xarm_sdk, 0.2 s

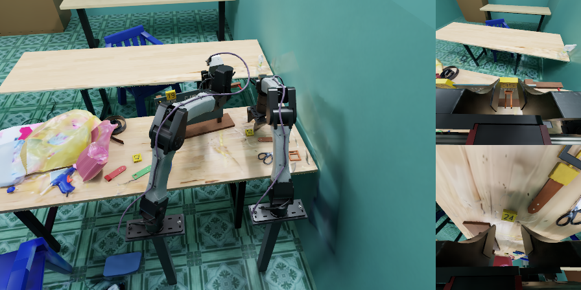R 449 -235 58, 11 -1 -99, -97 -20 -10, 61. L 513 -32 271, 97 22 -13, 22 -97 0, 40. Camera -539 74 974, 69 -10 -72, -14 -99 0
right.set_servo_cartesian([449.2, -235.1, 58.2, -174.2, -2.0, -78.5])
right.set_gripper_position(601)
left.set_servo_cartesian([512.6, -32.3, 270.6, -179.3, -82.6, 12.2])
left.set_gripper_position(387)

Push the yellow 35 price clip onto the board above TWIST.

right.set_gripper_position(608)
left.set_servo_cartesian([513.3, -33.1, 268.4, -181.2, -82.8, 13.8])
left.set_gripper_position(268)
